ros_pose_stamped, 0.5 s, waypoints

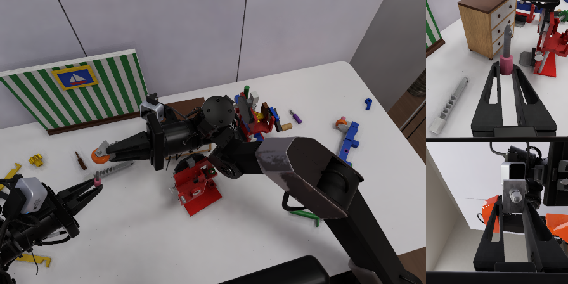R 327 131 246, -16 97 20, -12 19 -97, 18. L 317 192 164, 51 -83 -22, -85 -52 -1, 11. Camera 58 25 663, 51 -13 -85, -26 -97 0
right_pose: {position: {x: 0.3270, y: 0.1315, z: 0.2460}, orientation: {x: -0.630, y: -0.024, z: 0.100, w: 0.770}}
right_gripper: {position: 0.0184}
left_pose: {position: {x: 0.3170, y: 0.1921, z: 0.1641}, orientation: {x: 0.679, y: -0.383, z: 0.548, w: 0.303}}
left_gripper: {position: 0.0112}

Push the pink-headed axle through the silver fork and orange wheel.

right_pose: {position: {x: 0.3269, y: 0.1314, z: 0.2464}, orientation: {x: -0.630, y: -0.024, z: 0.101, w: 0.769}}
right_gripper: {position: 0.0000}
left_pose: {position: {x: 0.3126, y: 0.1767, z: 0.1855}, orientation: {x: 0.635, y: -0.367, z: 0.591, w: 0.336}}
left_gripper: {position: 0.0000}
